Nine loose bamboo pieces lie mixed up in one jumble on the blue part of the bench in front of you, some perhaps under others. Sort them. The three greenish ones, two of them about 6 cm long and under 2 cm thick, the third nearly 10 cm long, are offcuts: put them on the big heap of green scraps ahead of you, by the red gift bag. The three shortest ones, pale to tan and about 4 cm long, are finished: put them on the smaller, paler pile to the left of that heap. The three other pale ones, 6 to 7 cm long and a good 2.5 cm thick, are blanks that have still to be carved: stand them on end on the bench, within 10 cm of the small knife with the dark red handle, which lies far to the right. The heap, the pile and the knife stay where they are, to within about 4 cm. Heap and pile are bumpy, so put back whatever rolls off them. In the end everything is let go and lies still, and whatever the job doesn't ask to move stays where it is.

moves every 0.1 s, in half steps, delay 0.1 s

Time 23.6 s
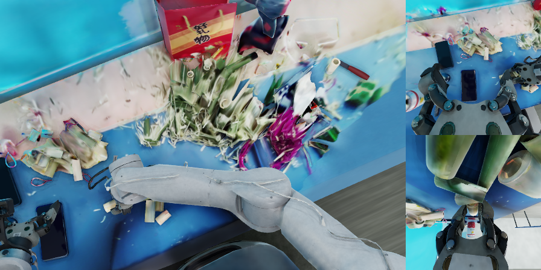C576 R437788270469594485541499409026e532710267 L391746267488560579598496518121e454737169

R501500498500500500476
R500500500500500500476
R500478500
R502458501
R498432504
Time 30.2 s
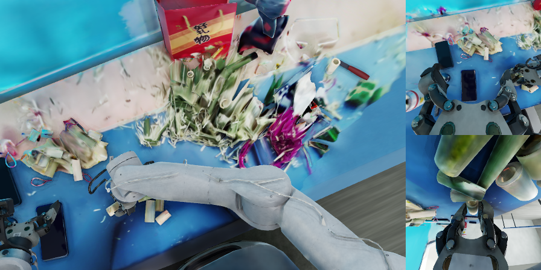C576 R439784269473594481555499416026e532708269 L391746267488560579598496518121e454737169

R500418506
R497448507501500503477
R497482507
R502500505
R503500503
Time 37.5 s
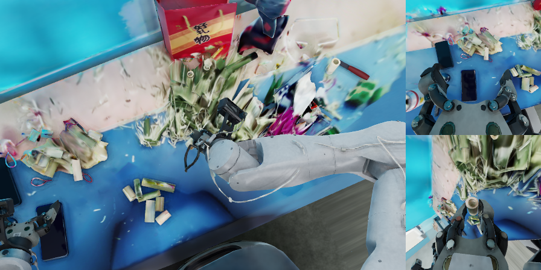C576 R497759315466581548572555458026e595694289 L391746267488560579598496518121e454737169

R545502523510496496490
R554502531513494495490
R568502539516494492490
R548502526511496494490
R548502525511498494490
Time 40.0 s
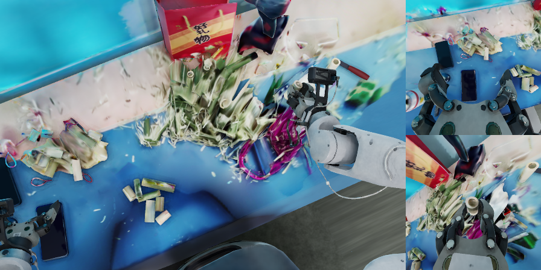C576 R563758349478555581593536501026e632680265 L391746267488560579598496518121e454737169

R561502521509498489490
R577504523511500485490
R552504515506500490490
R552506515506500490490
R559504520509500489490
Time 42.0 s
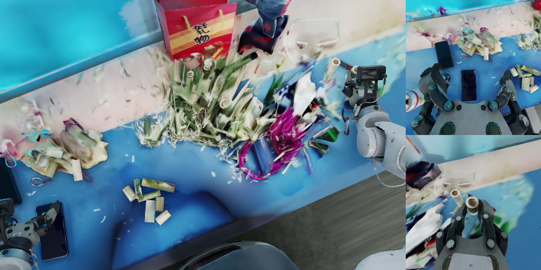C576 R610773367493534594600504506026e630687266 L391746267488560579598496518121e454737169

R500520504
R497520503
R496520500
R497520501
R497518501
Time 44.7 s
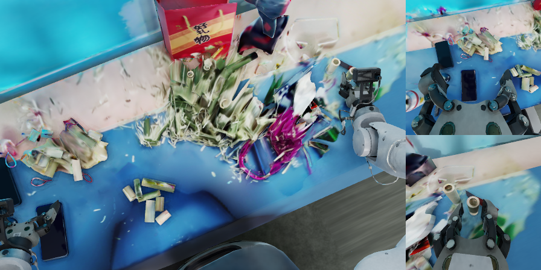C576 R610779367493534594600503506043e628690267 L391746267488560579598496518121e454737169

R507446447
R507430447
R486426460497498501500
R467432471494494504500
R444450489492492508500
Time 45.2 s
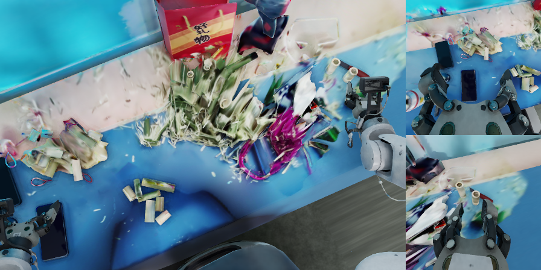C576 R607765356490537592600504509043e636680259 L391746267488560579598496518121e454737169

R435472499491492507500
R428480502491492507500
R426484501491492507500
R423488503491490505500
R419490501490488504500
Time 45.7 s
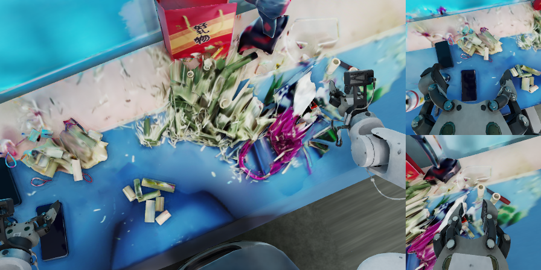C576 R590761355482546587598510515043e637677258 L391746267488560579598496518121e454737169

R445492501494492504500
R447492502496492505500
R434498496491490505500
R417494496490488504500
R444492498495492502500
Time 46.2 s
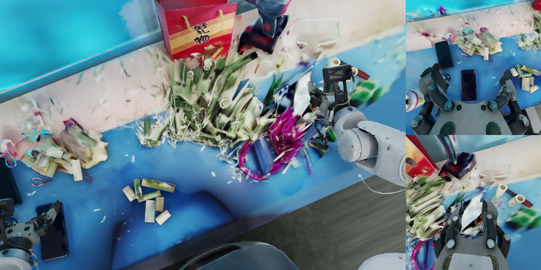C576 R575761354474552581596515522043e636679261 L391746267488560579598496518121e454737169

R445492497494492504500
R436498493490490502500
R419494492491488505500
R443494496495492502500
R447496493493490501500
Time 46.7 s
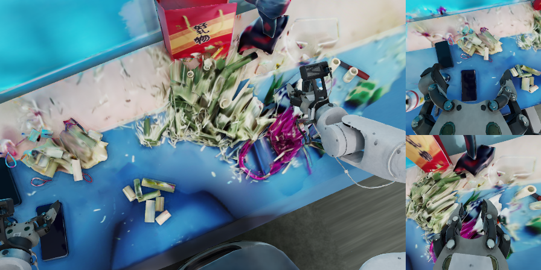C576 R560760352466557575594519528043e633681265 L391746267488560579598496518121e454737169

R435496490492488503500
R420494488492486503500e482524516
R445494492495490502500e487520510
R450500485492492503500
R439504479489488500500
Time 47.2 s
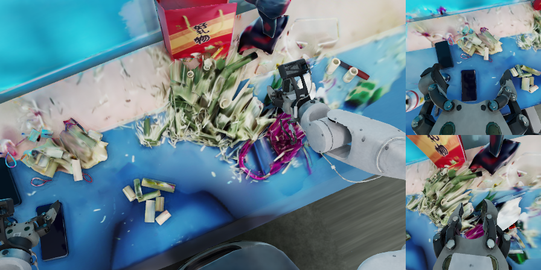C576 R547761350459562567591522535043e629684268 L391746267488560579598496518121e454737169

R422496480490486502500
R446492490495490502500
R451494488496490500500
R440496483494488500500
R425496477491486501500
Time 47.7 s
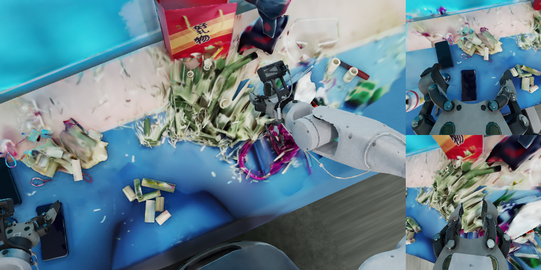C576 R534761345453566559587525542043e625686272 L391746267488560579598496518121e454737169

R449494487496490500500
R450494485496490500500
R443498476492486499500
R428496470492482499500e468522519
R451496482496488500500e478520510
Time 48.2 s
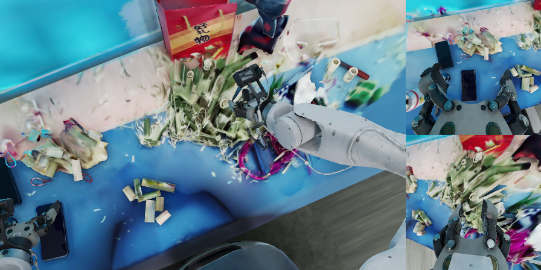C576 R519761340447570548582528550043e619689278 L391746267488560579598496518121e454737169

R451498477494490500500
R446502469493486497500
R428494464493482497500
R454496476494488498500
R454496474496486498500
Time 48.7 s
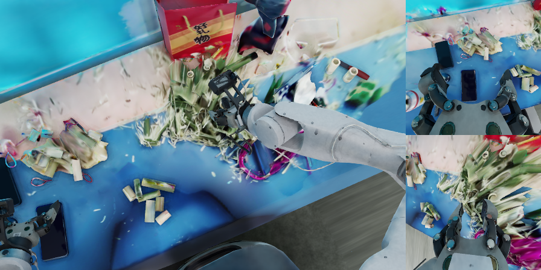C576 R506761333444574537576530557043e611692282 L391746267488560579598496518121e454737169

R450500464493482495500
R437498454492480494500
R457494473497486497500
R458496470497486497496e470512509
R454500459494482493500e462514512
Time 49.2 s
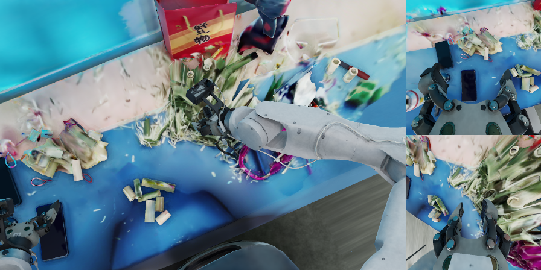C576 R494761324443578524569530566043e602693286 L391746267488560579598496518121e454737169

R440498447492478492500
R444496446493476491500
R448494443494474489500
R456496449496476490500
R460496446498476488500
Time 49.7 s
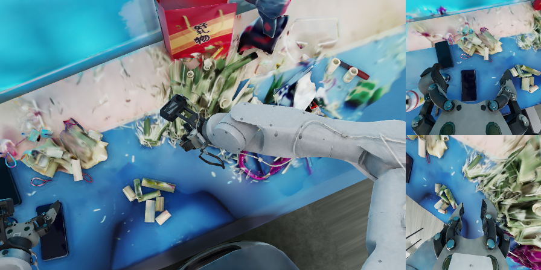C576 R481761310447584507556529577040e591694290 L391746267488560579598496518121e454737169

R462498441497474486500
R470496453498478490500e456504506
R476498453499476487500e455502505
R479502441497472481500
R478512434500470480500
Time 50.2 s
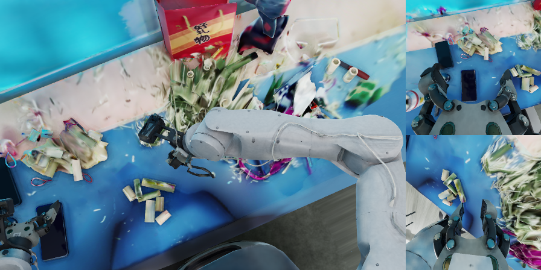C576 R475762296459591493541525587040e579693292 L391746267488560579598496518121e454737169

R487522449503474482500
R495522461502480484500
R498520473503486488500
R500520480504488491500
R502520484501490492500
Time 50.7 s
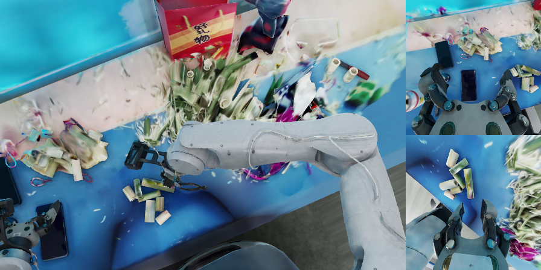C576 R474767286472596489529519594040e569692292 L391746267488560579598496518121e454737169

R499516487500492494500
R499512491502494494500
R502512490502494494500
R502512490502494496500
R501510492500496496500
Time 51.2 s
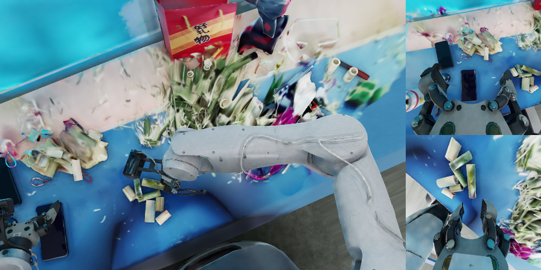C576 R474770284477597489525517595040e565693292 L391746267488560579598496518121e454737169

R502510490500496494500
R500506494
hold
hold
hold
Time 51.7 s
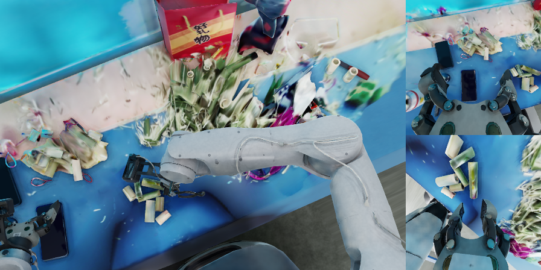C576 R474772282480597488523516596040e563694291 L391746267488560579598496518121e454737169

hold
R498526499
R494552498
R497562492
R495558491
R496546494
R498538495
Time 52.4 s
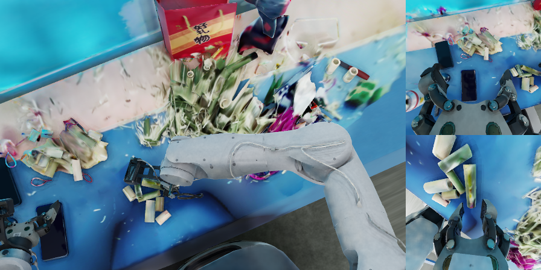C576 R473783282480597489523516596040e561698289 L391746267488560579598496518121e454737169

R498520495499500502490
R497506492500500500490
R498500495500500500464
R499500497500500500469e503510497
R501500498500500500477
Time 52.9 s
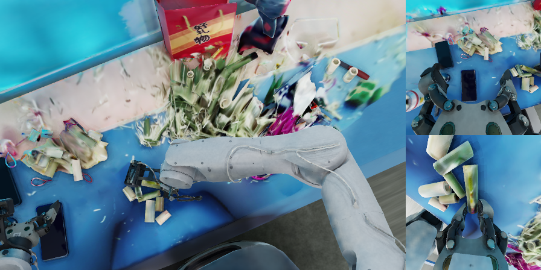C576 R472787281480597489523515596024e560700288 L391746267488560579598496518121e454737169

R502500496497500501477
R502500501500500500477
R502478501
R500456500
R497430503
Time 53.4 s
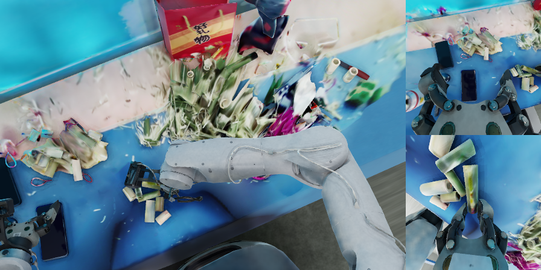C576 R473783280481597489523516596024e560699288 L391746267488560579598496518121e454737169

R498418506
R498446506
R498480506
hold
hold
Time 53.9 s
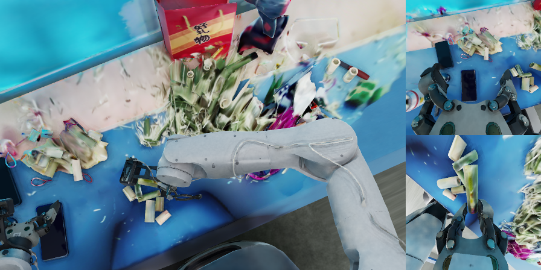C576 R472773281480597489522516596024e563694291 L391746267488560579598496518121e454737169

hold
R516488524500504500490 L512504498497506507494
R531478550503504499490 L520508498491512516494
R538472566504506500490 L527510498490514520500
R524480542 L520504500495510513500
R524486542503504499490 L520506498494510510494e483494469
R531486550504502500490 L523508497491514516494e476492464
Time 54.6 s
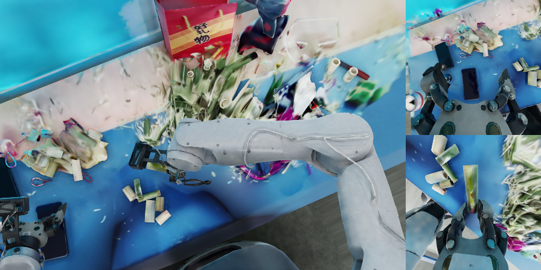C576 R479768291481598491525514596024e569691293 L396747266487563576599509509113e454737165

R538482566504506500490 L528510496490516520500
R525488545 L518506499493510512500
R525494545504504500490 L520506500494512510494
R532498552505504498490 L523508497491514516494e480490474
R541498569505506498490 L528510496490516518500e476488468
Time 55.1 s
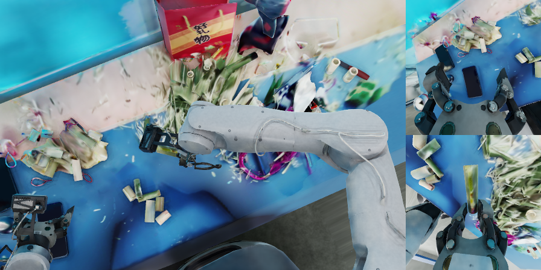C576 R487766304481598495529510595024e574688294 L402749266487567573597523496105e451735160

R526498546 L519508497494512510500
R526500546504504500490 L518506499494512510494
R534500553504504500490 L522506498491514516494
R543500568505506498490 L529508497490516518500
R528500546505504498490 L520506498494512510500e471486477
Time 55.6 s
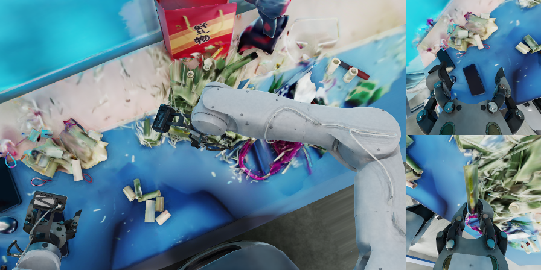C576 R495766318482598499532507595024e579687294 L407751265486571569592534483099e447733155

R525502545504504500490 L520506500494512510494e464482476
R531506554504504500490 L523508497491516516494
R542506570505508498490 L531510498491518516500
R527504544503504499490 L520506498494512510500
R525510543504504500490 L522506498491514511493e467484491
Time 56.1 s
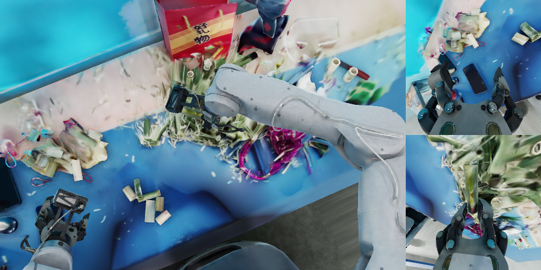C576 R502767330483599503535503594024e581686294 L413753265487574566586542470093e441730151

R530516554504504500490 L528510496489518517494e454478490
R533518551503506499490 L527508498491518516500
R521524533 L531510498489522517493
R513532521503502499490 L538512498485526520493
R505530509 L542510498484528522490e449476507
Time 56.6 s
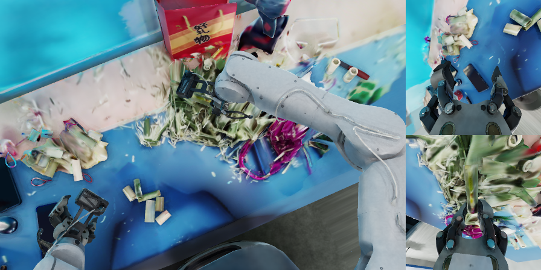C576 R508771340484598506538500592024e581687294 L420756264486579560571550451082e433726151

R501522498 L542510498486530522494e442470510
R497512497499498502514 L542512498484532522491
R499506497500498500514 L543514496484532522493
R500486500500500500512 L544510499485530520490e453476530
R501470498 L542512498485530520493e448472537
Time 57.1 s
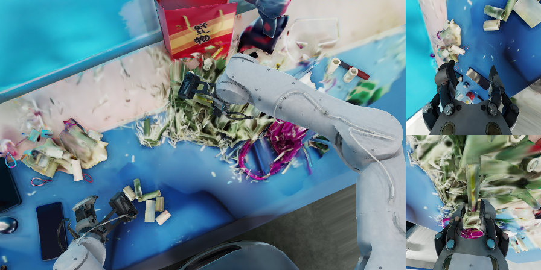C576 R508774340484599506538500593036e581687294 L432759263486584552545552428068e423722155

R502444501 L535508499488530519491
R504430502 L531508498488526514493
R501428503 L526508500490520513500e471484533
R499458502 L534510501488524512494e468480541
R499486502 L534512497484530517495
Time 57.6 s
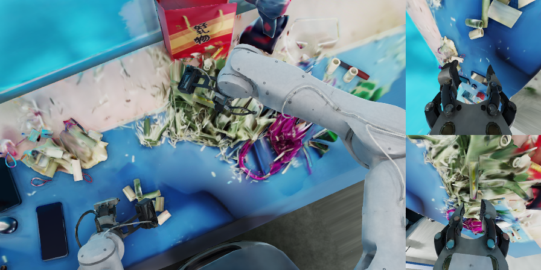C576 R509761339484599506538500593036e584683294 L439762263486587546522548415058e416718163

L540512497484532517500
L544514499485532515500e485490550
L544512499486532514500e473476558
L538508498485534515500
L538510498485534515500
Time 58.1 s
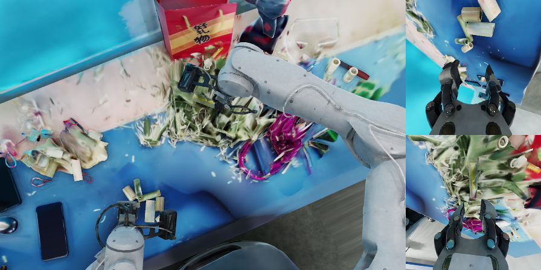C576 R509760339484598506538500593036e584682294 L451766261485592536487535407054e411714178

L539510501485534515500e469448585
L539510501485536515500e472440592
L536510502485536515500
L537512500484536513500
Re497488503 L537512500485534511500e501430596
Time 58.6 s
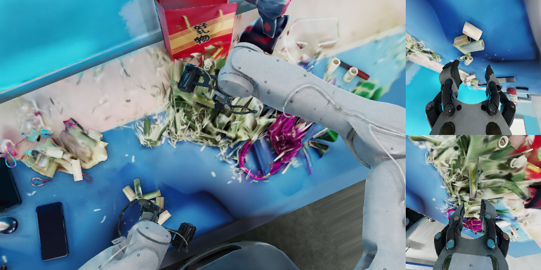C576 R509760339484598506538500593036e584682294 L462769260485595527455518412054e407702198

Re497486503 L530510502486532512500
R500498504 L524508504491528511500
R497498503 L521508502492522508500
R496498500 L510504502494512504500e510454543
R496498500 L507502503496510505500e511462537
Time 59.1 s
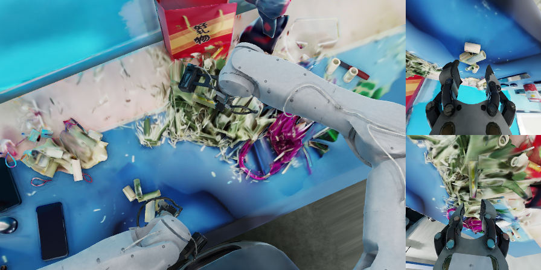C576 R509760339484599506538501592036e584681295 L469772259485597521437507423054e410690214

R496498500 L507502503496512505500
R496498500 L512506498495512502500
R496498500 L511506500497510503500e516470530
L510504502496512505500e518466534
L509502504496512505500
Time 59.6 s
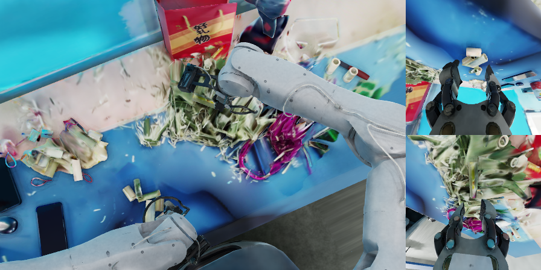C576 R509760339484599506538500593036e584681295 L472773259484597518429502429054e413684221

L506502502497508503500
Le509478515
Le504480510
L496498505
hold
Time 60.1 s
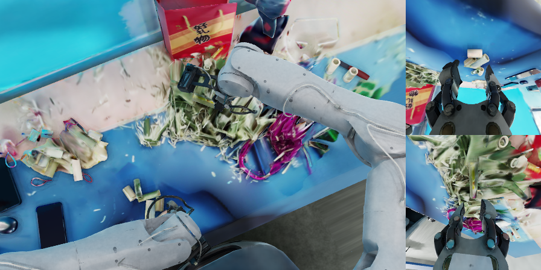C576 R509760339484598506538500593036e584681295 L473773259484597517427500432054e415681225

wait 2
L497526503
L493550506
L494562500
L496558498e520502519
L496546498e523486527
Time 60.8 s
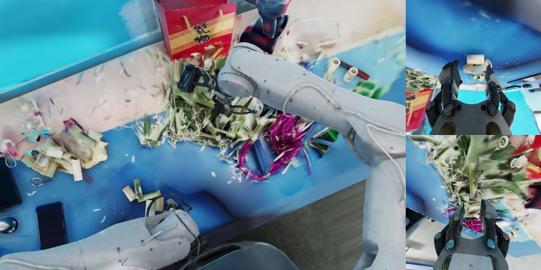C576 R509760339484598506538500593036e584681295 L472784260485597517427501431054e417684225

L491532505
L493518501501500503488
L494506493500500500488e511474515
L496502494500500500460e510472517
L496498500499502502460
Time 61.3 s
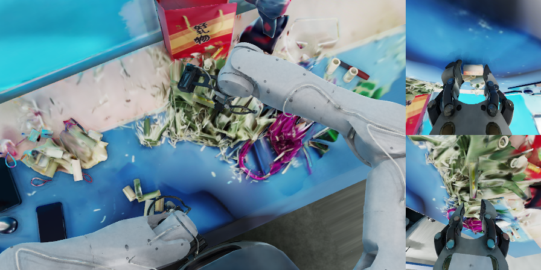C576 R509760339484598506538500593036e584681295 L470788260483597518427500432044e420681229

L501500498500500500460
L500500500500500500460
L501500498500500500460
L501478498
L501456498
L501432503e498432510
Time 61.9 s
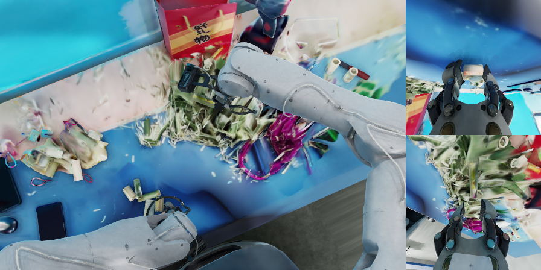C576 R509760339484598506538500593036e584681295 L470784259483597517427499432043e420677230

L501420503e500414511
L500446506
L500482504
hold
hold
